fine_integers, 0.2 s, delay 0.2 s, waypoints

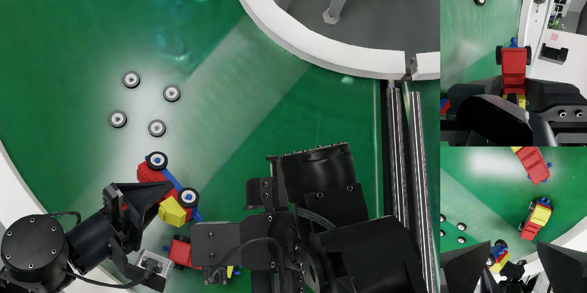R 380 -9 157, 5 37 -93, -94 -29 -17, 54. L 405 117 108, 74 -59 -33, 37 -5 93, 31. Camera 328 19 750, 24 6 -97, 24 -97 0
37973,-866,15712,-22696,16249,2544,5402,40515,11713,10761,16544,10010,4803,3122

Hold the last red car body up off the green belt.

38700,-3777,11712,-26229,13773,893,5514,40274,14745,8761,17854,13556,3307,1640
